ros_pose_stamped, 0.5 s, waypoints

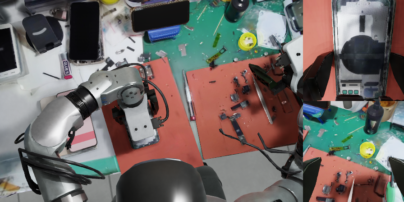R 306 -259 140, 70 37 -62, 42 -91 -7, 82. L 230 36 17, -29 -4 -96, -15 99 0, 70. Camera 110 18 910, 17 -2 -99, -13 -99 0
right_pose: {position: {x: 0.3055, y: -0.2594, z: 0.1395}, orientation: {x: -0.881, y: -0.178, z: -0.420, w: 0.124}}
right_gripper: {position: 0.0818}
left_pose: {position: {x: 0.2304, y: 0.0356, z: 0.0168}, orientation: {x: 0.075, y: -0.986, z: 0.010, w: 0.147}}
left_gripper: {position: 0.0704}

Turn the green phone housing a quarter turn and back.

right_pose: {position: {x: 0.3054, y: -0.2595, z: 0.1393}, orientation: {x: -0.881, y: -0.178, z: -0.420, w: 0.124}}
left_pose: {position: {x: 0.2311, y: 0.0342, z: 0.0157}, orientation: {x: 0.069, y: -0.987, z: 0.008, w: 0.145}}
left_gripper: {position: 0.0818}
